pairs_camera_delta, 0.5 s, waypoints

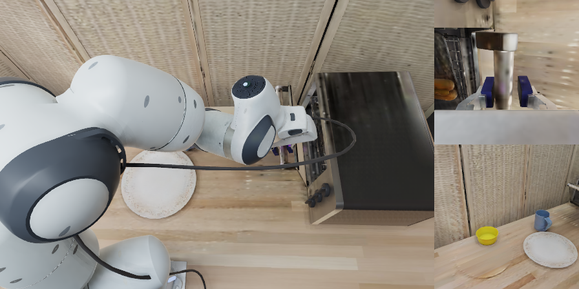R 186 14 812, 41 44 80, -91 17 38, 28. Camera 919, -6 -44 -89

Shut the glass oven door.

position x=+42 y=-20 z=-24 rotation rx=+2.3 ry=-14.0 rz=+7.0 grip=+1
